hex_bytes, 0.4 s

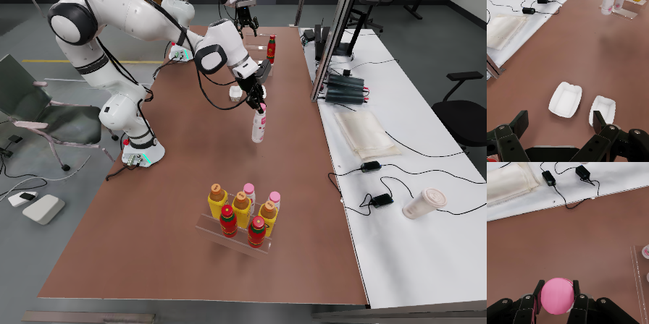R 80 595 726, 48 86 -15, -29 0 -96, 40. L 38 601 1403, 25 72 -65, -93 0 -36, 82. Camera 930, 0 80 59, 100 0 0

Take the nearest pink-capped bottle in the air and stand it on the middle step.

7F95E37B29487F75F8FE89118D196076680B8930A3
